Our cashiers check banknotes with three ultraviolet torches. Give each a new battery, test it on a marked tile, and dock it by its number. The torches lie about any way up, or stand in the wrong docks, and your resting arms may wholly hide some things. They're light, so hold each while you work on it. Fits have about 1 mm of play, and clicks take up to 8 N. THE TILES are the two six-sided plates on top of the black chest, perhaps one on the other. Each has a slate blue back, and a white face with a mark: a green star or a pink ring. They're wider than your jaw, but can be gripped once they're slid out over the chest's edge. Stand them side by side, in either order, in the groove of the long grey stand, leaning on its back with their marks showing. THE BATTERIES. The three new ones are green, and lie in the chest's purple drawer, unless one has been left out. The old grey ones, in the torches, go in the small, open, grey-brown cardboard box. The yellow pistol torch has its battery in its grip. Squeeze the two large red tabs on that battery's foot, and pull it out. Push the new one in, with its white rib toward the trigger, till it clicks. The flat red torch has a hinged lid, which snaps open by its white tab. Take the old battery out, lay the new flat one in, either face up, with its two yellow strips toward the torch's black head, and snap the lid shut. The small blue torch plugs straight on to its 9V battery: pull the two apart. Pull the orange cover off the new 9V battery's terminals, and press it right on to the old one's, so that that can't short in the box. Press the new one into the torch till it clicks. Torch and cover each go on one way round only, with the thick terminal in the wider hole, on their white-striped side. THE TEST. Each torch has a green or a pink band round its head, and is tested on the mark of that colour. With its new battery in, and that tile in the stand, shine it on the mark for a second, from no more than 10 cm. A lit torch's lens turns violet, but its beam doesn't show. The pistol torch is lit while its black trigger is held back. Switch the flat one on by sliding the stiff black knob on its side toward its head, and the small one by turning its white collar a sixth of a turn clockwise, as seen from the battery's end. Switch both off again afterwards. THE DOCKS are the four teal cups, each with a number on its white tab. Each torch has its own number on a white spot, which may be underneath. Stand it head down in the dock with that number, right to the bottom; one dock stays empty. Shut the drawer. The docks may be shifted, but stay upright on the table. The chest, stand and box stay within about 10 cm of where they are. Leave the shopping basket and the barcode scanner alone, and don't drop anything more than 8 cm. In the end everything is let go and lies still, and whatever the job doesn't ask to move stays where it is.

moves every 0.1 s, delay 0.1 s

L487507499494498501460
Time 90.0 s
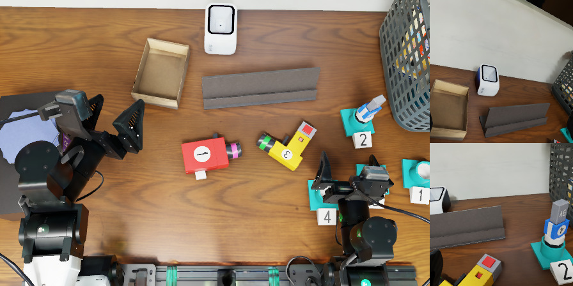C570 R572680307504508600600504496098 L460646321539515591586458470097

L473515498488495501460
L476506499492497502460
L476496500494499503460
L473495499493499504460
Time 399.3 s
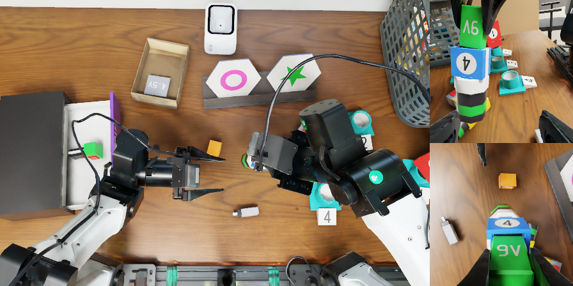C570 R530668302457583534527476593027 L507679295599514501498519402058

R520497514509508507490 L508495512505501501500
R519498516509508508490 L516489523510502502500
R523500519510510508490 L521485529513503503500
R523502518510511508490 L524487530515503503500
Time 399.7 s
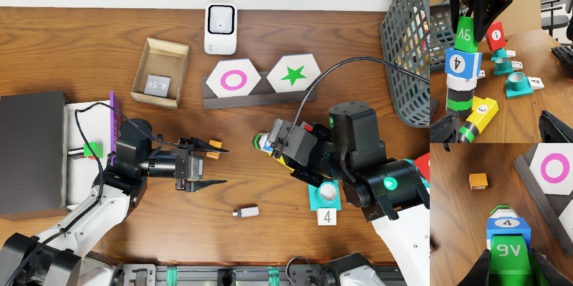C570 R537669309456576547541470586027 L509676300599515500496524403058

R523503518511511509490 L525489532516503503500
R523504517510511509490 L525491532516502504500
R523507517509512509490 L525496533517502504508
R523509517509512509490 L526499534518502504508
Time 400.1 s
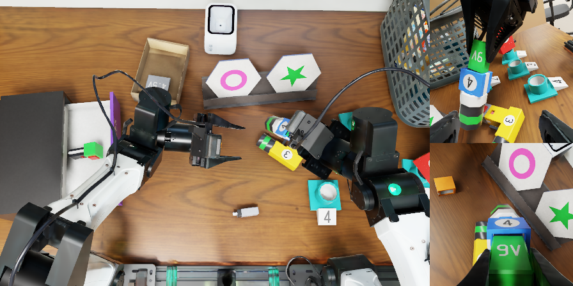C570 R544672317457566562554464576027 L517671311598517497491538408060

R523509517508512509490 L526504533517502504500
R524510517508512510490 L526509532517502504500
R524510518509513510490 L526513532517503504500
R524513517508513510490 L526516532516503504500
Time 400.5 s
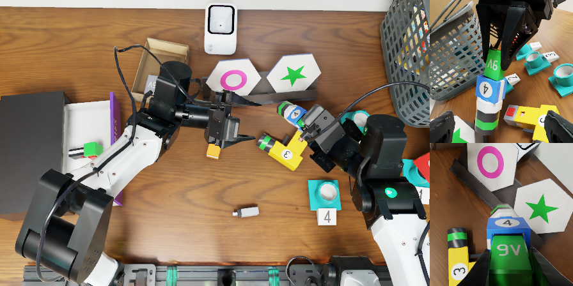C570 R552676324461554574567461564027 L525671322598520497486553416065

R525517517506513510490 L525520531516502504500
R526519518505513511490 L525523530516502504500
R526518517505513511490 L525525528515502504500
R517513509502509508490 L525527528514503505500
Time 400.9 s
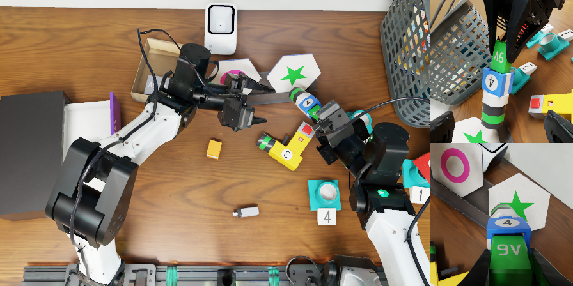C570 R559681331467542585578462550027 L532676334597523497482566427065

R510507502500506505490 L524526526514503505500
R506499501501503502490 L522523524514502504500
R506496502502503501490 L517519518511501503500
R506496502502503501490 L518517511507501503500
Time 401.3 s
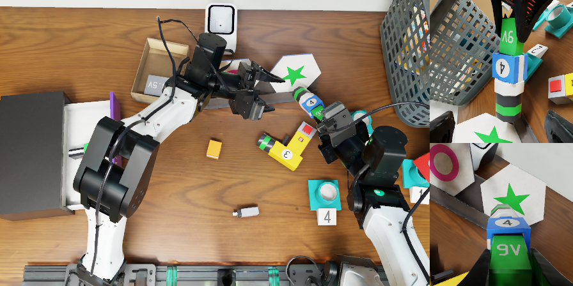C570 R561685332468541586582466546027 L538683343597526497478575438065

R506496502 L518516506504500503500
R505498501 L519515502502500503500
R504499500 L517514501501499503500
R503499500 L515512502
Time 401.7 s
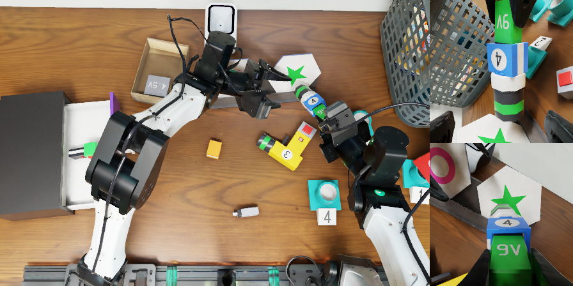C570 R562684333469539587583466545027 L542686346596527496476578442065

R502499500 L513511503
L512511503500499502500
L513511502
L513511502
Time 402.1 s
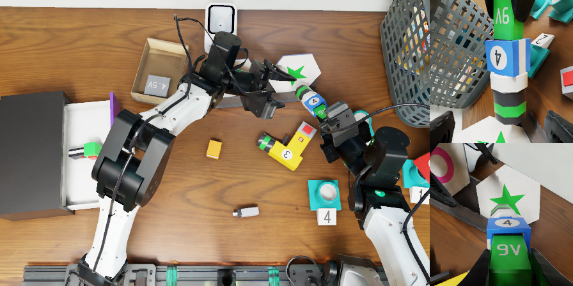C570 R563684333470539587583467544027 L545687347596527497476579444065

L510510500
L508508500
L506507499
L506507499
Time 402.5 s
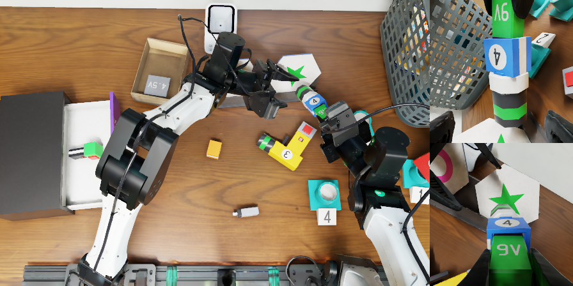C570 R563684333470539587583466544027 L547688347596527497476579444065

L506507499
L506508499
L505507499
L502504500
hold
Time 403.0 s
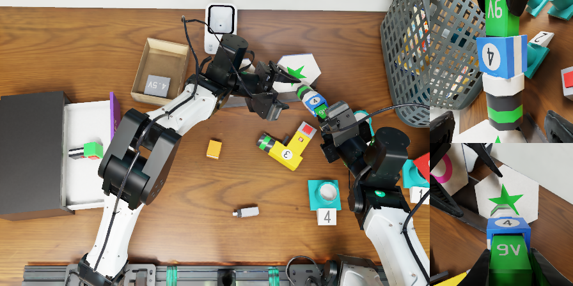C570 R563684333470539587583466544027 L548690347596529497475579444065

hold
hold
hold
L509503499498499500500
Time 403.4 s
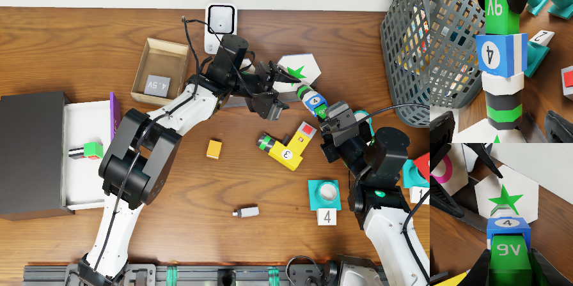C570 R563684333470539587583466543027 L548690347596529497475578443065

L516506498496498500500
L516507497495498501500
L515509496495498501500
L513506499497498501500
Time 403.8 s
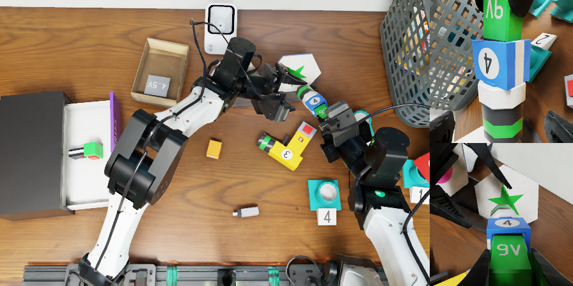C570 R563684333470539587583466543027 L553691346596529498475577441065

L512505501
L511504500
L510504500
L509504500
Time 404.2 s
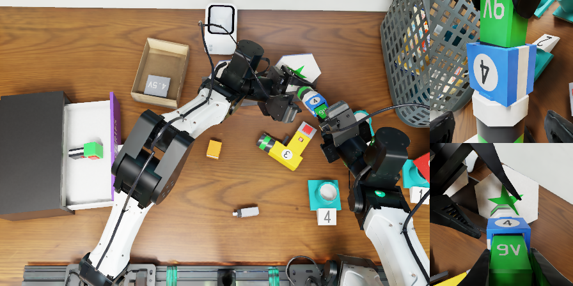C570 R563684333470539587583466543027 L557693346596529498476576439065

L509504500
L509503500
L507502500
L504501500
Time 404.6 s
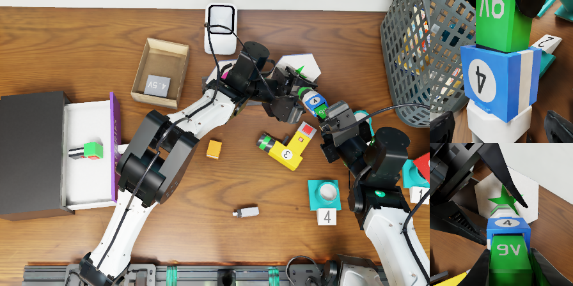C570 R563684333470539587583466543027 L560694346596530498476575439065

L502501500
hold
hold
hold
